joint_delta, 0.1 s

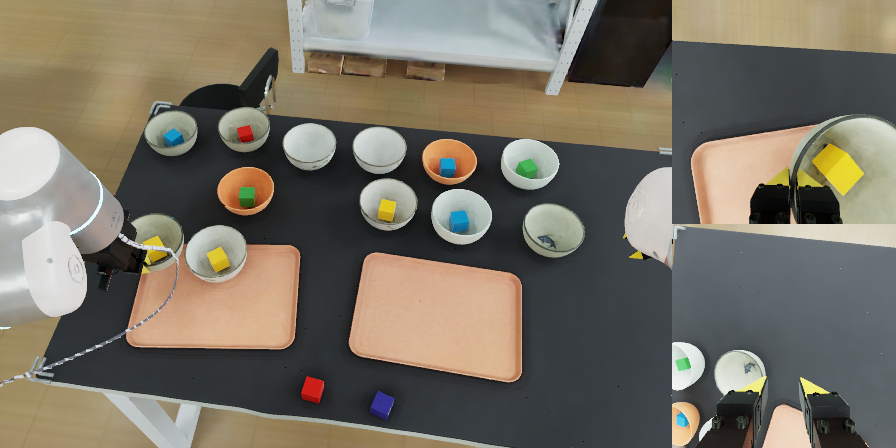R joints 70 -40 -80 112 3 44 69, 648 -433 177, 25 6 -97, -93 -25 -26, 25. L joints -50 -42 73 118 -6 65 -70, 551 388 92, 23 0 -97, 97 -1 23, 7. Camera 89 -15 940, 57 7 -82, 13 -99 0

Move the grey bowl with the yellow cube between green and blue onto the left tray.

R500500500500500500500499 L497502502501501501499493
